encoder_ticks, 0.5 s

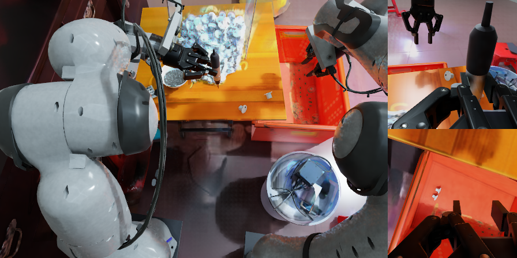R joints -17 22 8 -105 17 127 44, 642 -269 570, 7 27 -96, 91 39 18, 46. L joints -11 20 23 -116 -73 85 -43, 542 53 660, -9 -96 -27, -100 9 0, 26. Camera 65 1 1310, 37 12 -92, 15 -99 -7
1853,2299,2137,850,2237,3497,2553,46,1922,2278,2314,730,1214,3016,1560,26

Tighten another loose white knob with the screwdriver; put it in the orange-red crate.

1893,2104,2250,606,2123,3563,2091,46,1922,2278,2314,730,1214,3016,1560,0
